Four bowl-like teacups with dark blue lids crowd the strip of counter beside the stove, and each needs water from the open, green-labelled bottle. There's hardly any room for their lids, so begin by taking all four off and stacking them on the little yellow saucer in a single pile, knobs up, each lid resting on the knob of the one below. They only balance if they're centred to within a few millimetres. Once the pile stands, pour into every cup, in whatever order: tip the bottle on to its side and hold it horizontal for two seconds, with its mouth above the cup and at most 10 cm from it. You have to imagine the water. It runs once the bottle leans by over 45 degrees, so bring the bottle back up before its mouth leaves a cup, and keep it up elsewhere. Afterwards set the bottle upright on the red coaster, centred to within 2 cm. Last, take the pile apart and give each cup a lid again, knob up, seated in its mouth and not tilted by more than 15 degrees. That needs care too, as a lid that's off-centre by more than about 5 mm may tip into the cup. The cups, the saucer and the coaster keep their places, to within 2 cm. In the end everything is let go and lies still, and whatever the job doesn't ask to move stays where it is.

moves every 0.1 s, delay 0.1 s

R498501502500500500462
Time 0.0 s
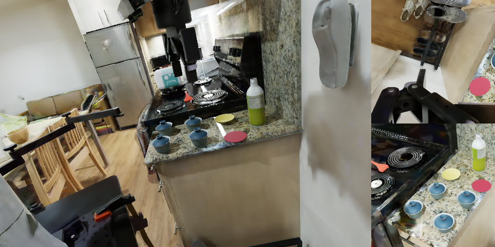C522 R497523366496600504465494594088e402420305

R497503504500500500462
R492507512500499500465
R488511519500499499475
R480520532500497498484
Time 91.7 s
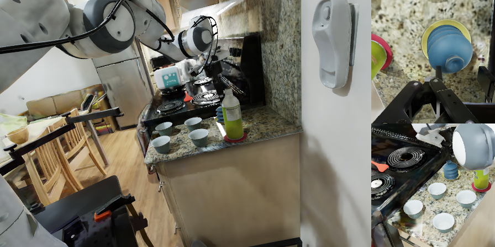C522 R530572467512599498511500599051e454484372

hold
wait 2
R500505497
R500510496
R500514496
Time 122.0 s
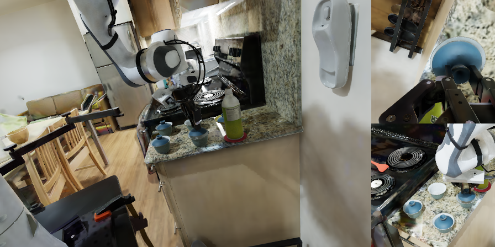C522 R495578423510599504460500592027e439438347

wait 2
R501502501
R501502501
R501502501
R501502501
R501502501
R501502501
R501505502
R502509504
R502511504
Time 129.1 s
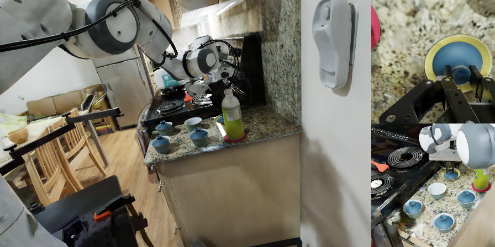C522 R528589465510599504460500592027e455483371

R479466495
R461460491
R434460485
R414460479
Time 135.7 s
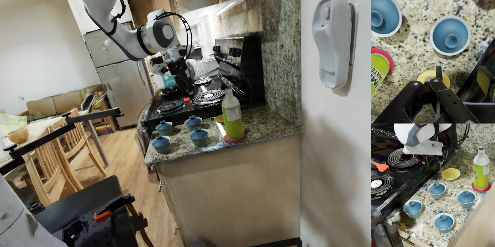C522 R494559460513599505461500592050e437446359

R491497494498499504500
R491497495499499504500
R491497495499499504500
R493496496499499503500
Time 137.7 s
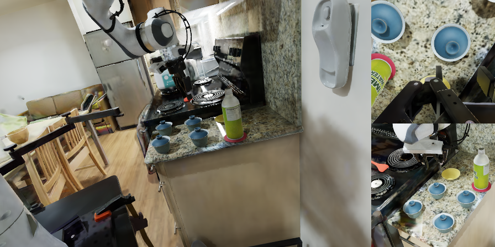C522 R492558458510599504460501592050e436445358

hold
hold
hold
hold
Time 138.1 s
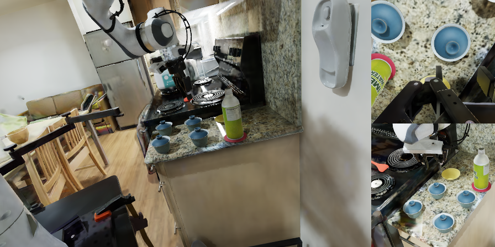C522 R492558458510599504460501592050e436445358

done
